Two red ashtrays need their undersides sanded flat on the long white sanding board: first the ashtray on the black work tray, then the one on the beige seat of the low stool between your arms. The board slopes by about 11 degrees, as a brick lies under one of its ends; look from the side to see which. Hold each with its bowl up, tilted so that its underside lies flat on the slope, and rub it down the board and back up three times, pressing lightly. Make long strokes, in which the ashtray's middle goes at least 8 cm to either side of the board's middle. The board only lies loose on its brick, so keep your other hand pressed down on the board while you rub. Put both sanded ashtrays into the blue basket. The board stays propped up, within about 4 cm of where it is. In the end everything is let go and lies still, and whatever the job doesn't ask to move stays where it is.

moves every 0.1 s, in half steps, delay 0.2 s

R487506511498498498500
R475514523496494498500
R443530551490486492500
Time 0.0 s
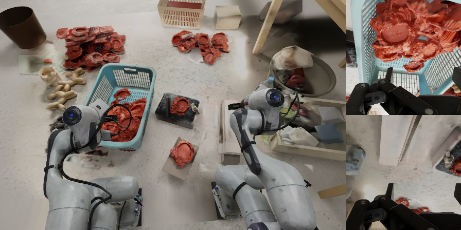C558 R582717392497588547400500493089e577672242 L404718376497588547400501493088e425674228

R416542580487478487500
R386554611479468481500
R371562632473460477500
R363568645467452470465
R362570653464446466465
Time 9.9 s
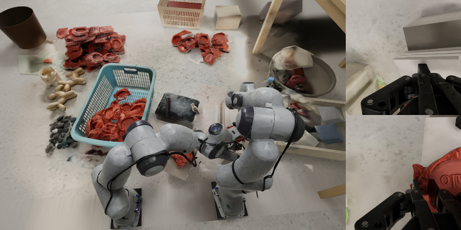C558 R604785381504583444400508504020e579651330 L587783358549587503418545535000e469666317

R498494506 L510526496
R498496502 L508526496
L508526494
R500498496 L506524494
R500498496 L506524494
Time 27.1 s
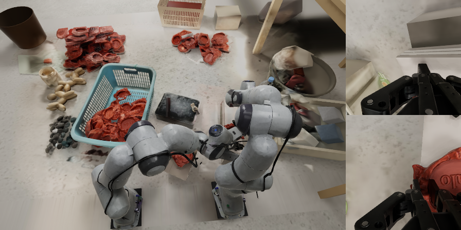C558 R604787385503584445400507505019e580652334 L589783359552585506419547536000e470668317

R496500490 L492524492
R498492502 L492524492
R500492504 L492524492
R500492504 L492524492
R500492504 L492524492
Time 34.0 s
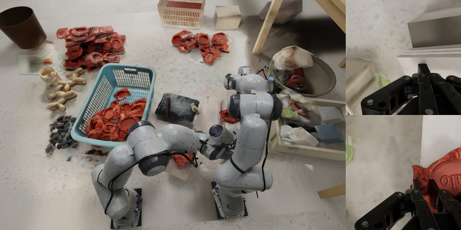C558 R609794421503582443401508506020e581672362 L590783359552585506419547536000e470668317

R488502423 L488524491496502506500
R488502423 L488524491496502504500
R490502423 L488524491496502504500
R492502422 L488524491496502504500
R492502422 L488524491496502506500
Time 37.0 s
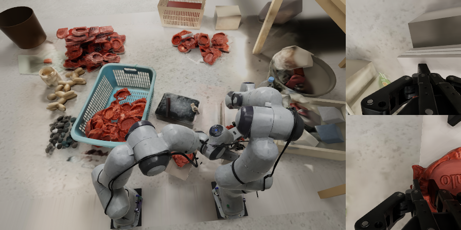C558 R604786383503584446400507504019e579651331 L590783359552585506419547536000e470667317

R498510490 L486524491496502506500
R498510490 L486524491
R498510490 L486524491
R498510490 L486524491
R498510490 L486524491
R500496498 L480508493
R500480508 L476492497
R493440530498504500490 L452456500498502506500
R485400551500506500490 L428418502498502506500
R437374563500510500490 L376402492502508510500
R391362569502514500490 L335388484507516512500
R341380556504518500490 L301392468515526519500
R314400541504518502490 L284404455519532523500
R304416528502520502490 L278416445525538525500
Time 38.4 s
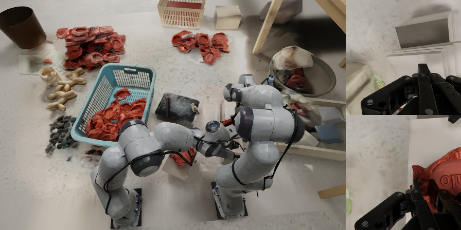C558 R596774389503584446401509509019e577650327 L578778358547588503418542539000e462661314

R305422522502522502490 L279426441527542527500
R307424523502526502490 L287436426529544529500
R309422525502526502490 L296440414530546532500
R307422525502528504490 L319446391530546532500
R305420524502528504490 L336450374532548532500
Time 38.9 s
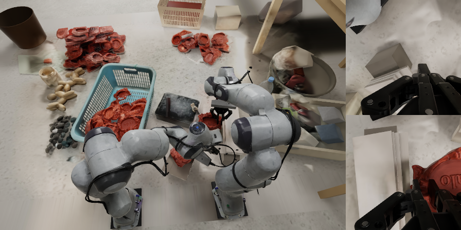C558 R562763393499586449403512522019e572648321 L545770348530595504425521562000e439648297

R303422520502528504490 L361458355533546530500
R301424518502526504490 L381464346533546528500
R297430516502526504490 L406472337531542526500
R295436518502526504490 L424476336531538524500
R291446520502528504490 L441480351527532519500
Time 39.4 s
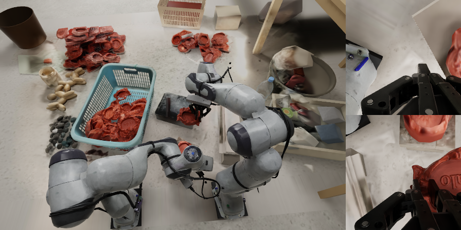C558 R524753394492589454410513541019e567648320 L520767317508599512448494585000e417647276

R287454522502528504490 L453482366525526515500
R285460522500528504490 L465482404520518507500
R283464517500526504490 L475480437514510503500
R281468515500526506490 L485476475510504498500
R277472511498524506490 L490472498506500498500
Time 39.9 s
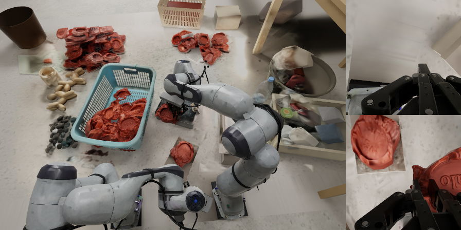C558 R490747394488591461419513557019e561650323 L512769289500597523466478592000e407650268

R277474507498522508490 L494472508506498496500
R276478503498522508490 L496472510506498496500
R278480503498520506490 L496472510506498496500
R280480503496520506490 L496472510506498496500
R293508508498516504490 L498472510506498494500
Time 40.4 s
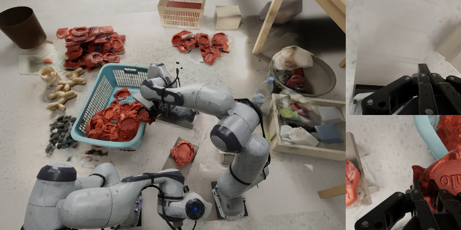C558 R457746392483593466428511568019e551655331 L511769288499597523468477592000e406650268

R307538513498514504490 L498476510504498494500
R361576517498510504490 L498484508
R409600520496506504490 L498494504
R451590524 L496504502
R473566525 L496510500
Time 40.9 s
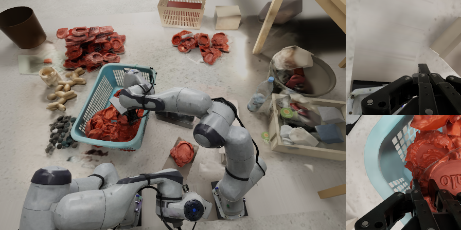C558 R426754388480593469435511575019e536665340 L511765289501596526466475591000e403652266

R481534521 L496512500
R483512517 L500510498
R485508513 L504506496
R485514511 L506504496
R487514511 L506502496
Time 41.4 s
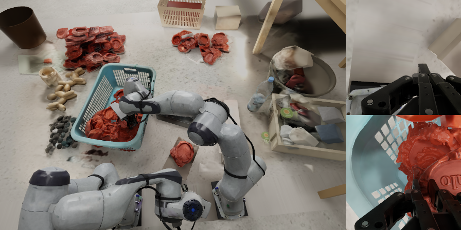C558 R423767390479593468436512576019e532671344 L510765289500596527466475591000e402652265

R488512509 L506502498
R488512509 L504502498
R488512509 L504502500
R488512509498496502530
R488512509498496502530
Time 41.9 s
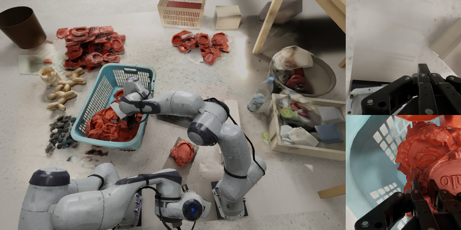C558 R423767390479593469436511576019e531672344 L511765289501597526465476591000e402652265

R488512509498498502530
R488506509500498502520
R500500500500500500507 L500500500
R500500500
hold
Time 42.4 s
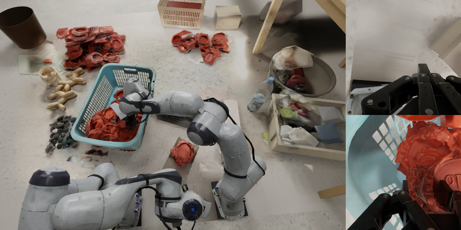C558 R422768390479592468436511576049e531672345 L511765289501597526466476591000e402652265

hold
R504482502
R506466504
R515422511500498500500
R523378515500496500500
R568350501500484500500
R609340487500474500500
R652378461502464502500
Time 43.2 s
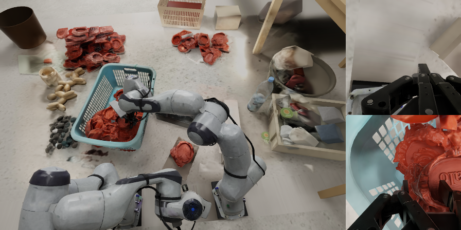C558 R423762392479593469435510575049e533670344 L511765289501597526466476591000e402652265

R681418439502458502500
R698458416502454504500
R703478400500452504500
R703484394500448506500
R703482394500448506500
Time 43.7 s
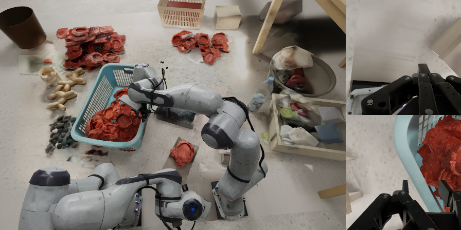C558 R447746390486594468418507557049e546658334 L511765289501597526466476591000e402652265

R699480396500448506500
R697478399500448508500
R695480401500450508500
R695484403502450508500
R689502403504454508500
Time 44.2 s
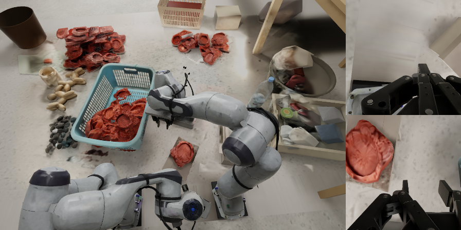C558 R482747377497594465403506525049e561648314 L511765289501597526466476591000e402652265

R687520405504456506500
R658552412506464504500
R630576418506470504500
R585578440506482504500
R552568458506490504500
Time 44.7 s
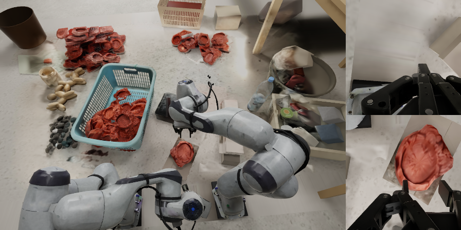C558 R515753361504594465400502494049e574646293 L511765289501597526466476591000e402652265

R527538477504496502500
R513512489
R504494494
R502488496
R502488496
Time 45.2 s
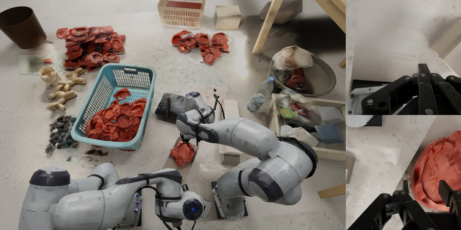C558 R521763357505594466401501490049e577647288 L511765289501597526466476591000e402652265

R502488496
R502490496
R504492494
R504496492
R502500494
R502500494
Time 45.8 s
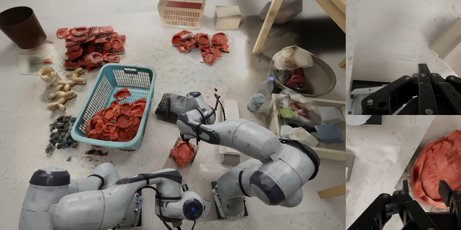C558 R521762357504595468401500490049e578647287 L511765289501597526466476591000e402652265

hold
hold
hold
hold
hold
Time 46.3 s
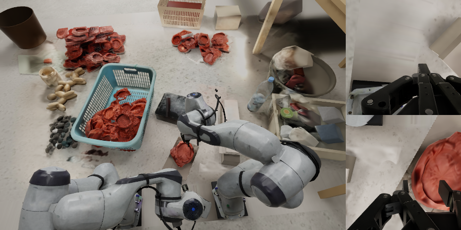C558 R522762356504595468401501489049e578648286 L511765289501597526466476591000e402652265

R496500502
R496500502
R496500502
R494514498
R494528494
R497554488498502502500
R497578486
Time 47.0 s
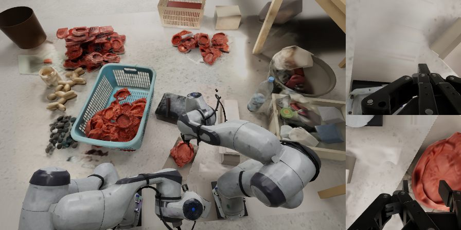C558 R522762356504594468401501490049e578648286 L511765289501597526466476591000e402652265

R498582490
R498576494
R496560496
R494550500
R494534502
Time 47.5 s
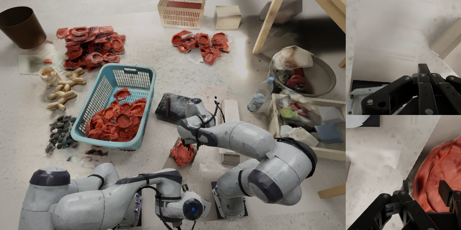C558 R522772353503594466400500491049e576647288 L511765289501597526466476591000e402652265

R494526502
R494518502
R492516504
R494514504
R494514504
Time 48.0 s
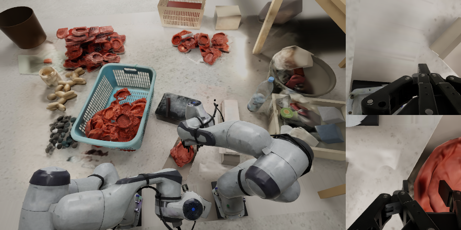C558 R522775353503594466400500491049e575647291 L511765289501597526466476591000e402652265

R494514502502500500460
R494510498500500500460
R496506498500500500460
R496502498500502500468
R498500500500502500482
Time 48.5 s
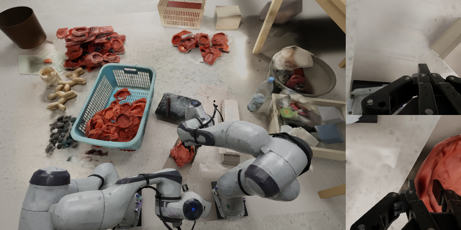C558 R522777353503594467400500491025e575646292 L511765289501597526466476591000e402652265

R500500500500502500482
R500500500500502500482
hold
hold
hold
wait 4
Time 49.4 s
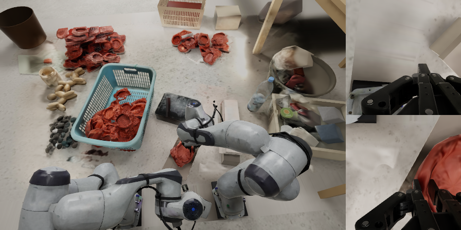C558 R521777353503594467400500491018e575646292 L511765289501597526466476591000e402652265

hold
R500484500
R500468500
R516432509
R529398517
R568394537498500500490 L503500516500498498500
R605408557498498500490 L504498532498496496500
R637440569496498500490 L510496573496490492500
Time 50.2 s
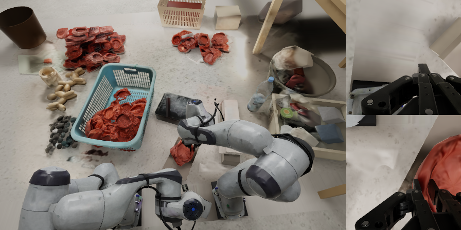C558 R522772354501594465400499493018e576647291 L511765289501597526466476591000e402652265

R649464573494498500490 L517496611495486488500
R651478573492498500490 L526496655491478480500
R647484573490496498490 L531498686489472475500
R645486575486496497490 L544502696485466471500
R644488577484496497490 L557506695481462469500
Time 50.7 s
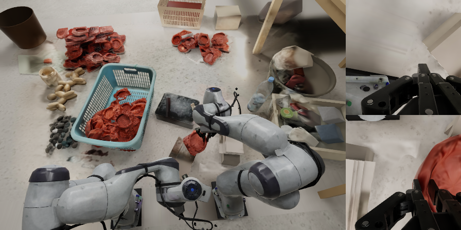C558 R543765366498593465400496496018e579647289 L514763303505598520456484588000e405651267

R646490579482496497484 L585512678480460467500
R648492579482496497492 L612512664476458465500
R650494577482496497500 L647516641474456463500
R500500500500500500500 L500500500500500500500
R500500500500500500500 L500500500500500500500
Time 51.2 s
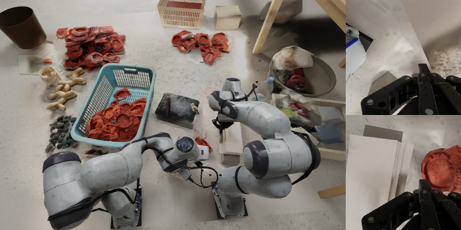C558 R567765379495592460400494499000e578646299 L524762337521597512433505574000e418647277

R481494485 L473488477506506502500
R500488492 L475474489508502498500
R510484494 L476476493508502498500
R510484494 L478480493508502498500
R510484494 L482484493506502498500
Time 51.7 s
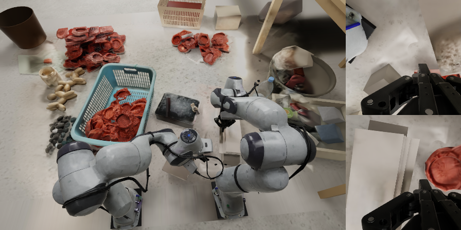C558 R568767381495591458400493499000e577646305 L529764341522597508431510572000e425646284

R510484494 L482486493506502498500
R510486494 L486486495506502498500
R508490492 L490488498
R506494492 L494492500
R504498494 L498498504
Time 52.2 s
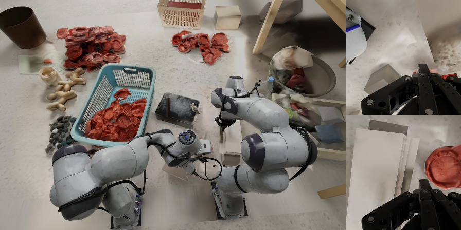C558 R569766382494591460400493500000e577646304 L527763340523597509432509572000e423646282

R504500496 L500502506
R504500498 L504504506
R504500498 L504504506
R504500500 L506504504
L506504502
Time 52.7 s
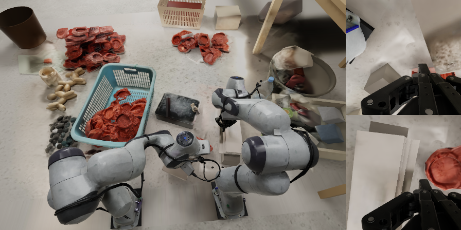C558 R569765380494592460400493499000e577646302 L526762339523597511432508573000e420646280

L508504500
R502500504 L508504500
R500500504 L508504500
R500500504 L508504500
R500500504 L508502500
R500500504 L508502502
R500500504 L508500502
L506500500
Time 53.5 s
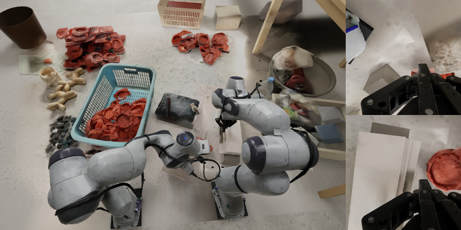C558 R570765380495591460400494499000e577646302 L526763340523597511432508573000e421646280

L504498500
hold
hold
hold
hold
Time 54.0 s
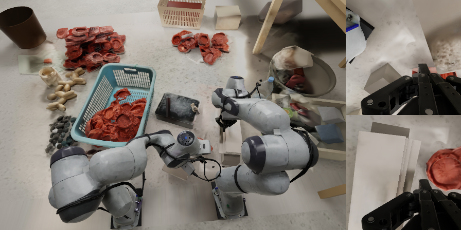C558 R570765381495591460400494499000e577646302 L527763340523597511432508573000e422646281

hold
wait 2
R494504494504490508500
R491508488507480514500
R483514479517456531540
R477520469526438545540
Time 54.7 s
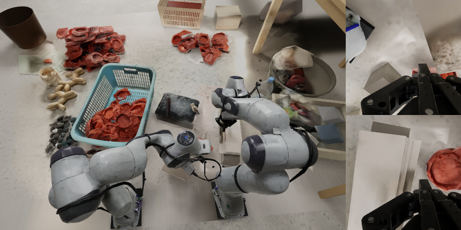C558 R570765381495591459400492495000e578646302 L527763340523597511432508573000e422646281

R470522464533426560540
R464520460537420568532
R460516460541418572519
R458514462541416572506
R456514466541416572500
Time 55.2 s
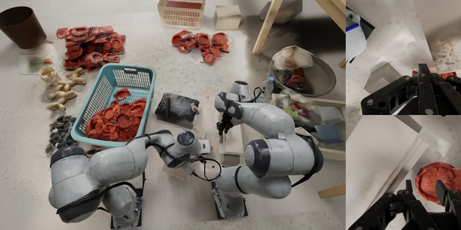C558 R569769377486592465416470454043e580646298 L527763340523597511432508573000e422646281

R454514468541416572500
R453516472541416572500
R453520474541416572500
R453524476539418570500
R453528476537420568500
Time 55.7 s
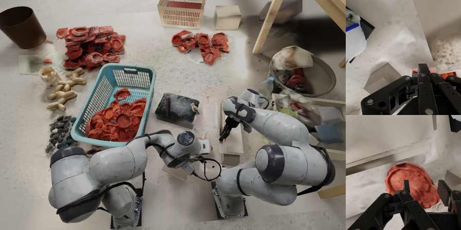C558 R565772371465588468472458414046e587647293 L527763340523597511432508573000e422646281

R459530480529436555500
R465532484520450543500
R472524491511470527500
R480514497505484516500
R484504503504494510500
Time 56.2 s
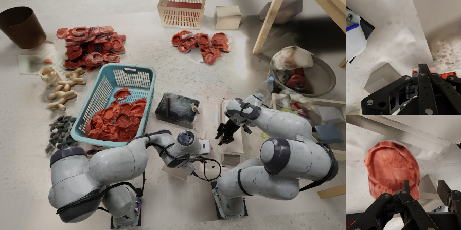C558 R560776367450579465526475407046e592648297 L527763340523597511432508573000e422646281

R486498505504500508500
R486496505504502508500
R484496503502502508500
R486498503502502508500
R490498502
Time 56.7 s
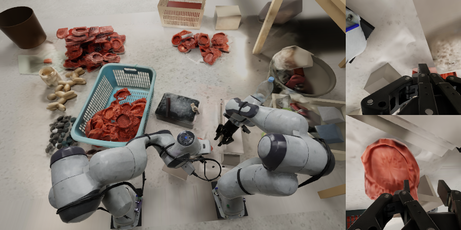C558 R560778367450578463532477408046e591648301 L527763340523597511432508573000e422646281

R494500500
hold
hold
hold
R492512494
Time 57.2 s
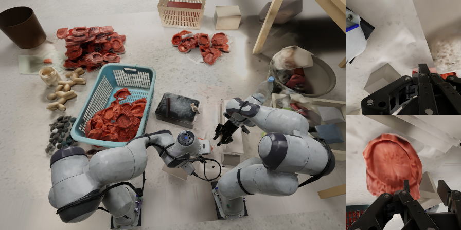C558 R558777367447577464532479408046e591648301 L526763340523597511432508573000e422646281

R485524489502502498500
R475542483504504498500
R467558478506506496500
R467564476504504496500
R469562476504502494500
R479552483
R487542487
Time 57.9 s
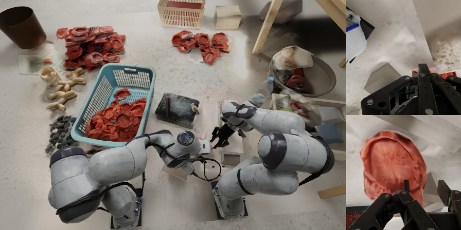C558 R552783364445577466530480407046e591647302 L526762340523597511432508573000e421646280

R490536492
R490532494
R494526496
R500520496
R502516498
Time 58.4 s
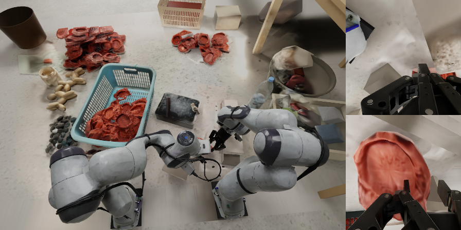C558 R549789362446577466530480407046e588647306 L526763340523597511432508573000e421646280

R502512500
R502510500
R502510500
R502510498502500498460
R500506498500500498460
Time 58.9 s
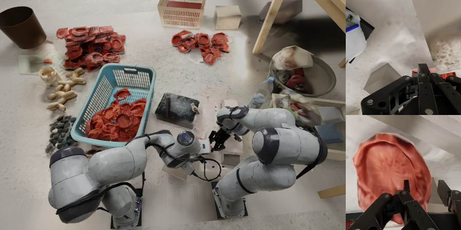C558 R549790362447578467530480407046e588647308 L526762340523597511432508573000e421646280

R502504498500500500460
R502502500500500500472
R502500500500500500476
R500498500500500500476
R500498500500500500476
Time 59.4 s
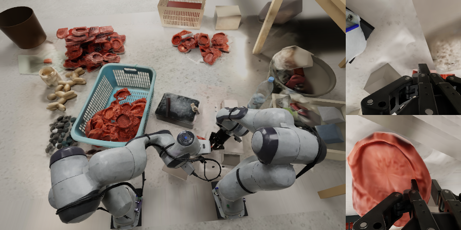C558 R549791361447578467529481406025e587647308 L526762340523597511432508573000e421646280

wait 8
R502486500
R504472502
R502440504498506496490
R500410506494512492490
R488376509491534480490
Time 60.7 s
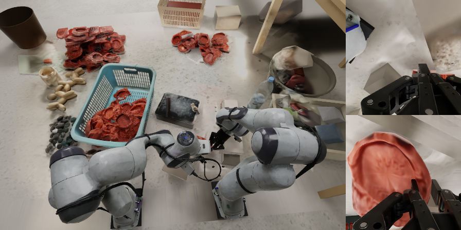C558 R550791361448579467529480406024e587647306 L526762340523597511432508573000e421646280

R475356513490552467490
R469354513488566455490
R468364508486572449490
R480386509485576445490
R491404514483576443490
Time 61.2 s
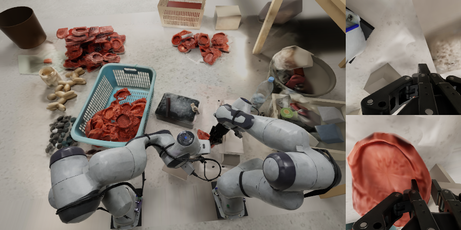C558 R545770365457586473495467406024e591650285 L526762340523597511432508573000e421646280

R511426527481576443490
R522440537479576443490
R536462548477576441490
R545478554475576441490
R553500561473576441490
